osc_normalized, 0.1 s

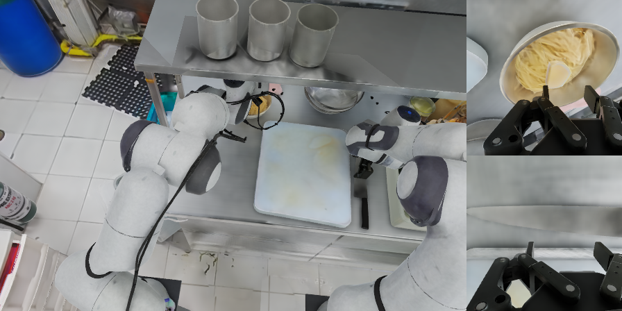R 537 -388 38, 1 7 -100, -100 5 0, 83. L 784 33 100, 51 -17 -84, 63 74 23, 54. Camera -33 46 1083, 48 3 -88, 10 -99 2

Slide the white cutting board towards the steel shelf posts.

[-0.005, 0.027, -0.010, 0.000, 0.000, 0.000, -0.90, -0.143, 0.047, 0.014, 0.000, 0.000, 0.000, -0.22]
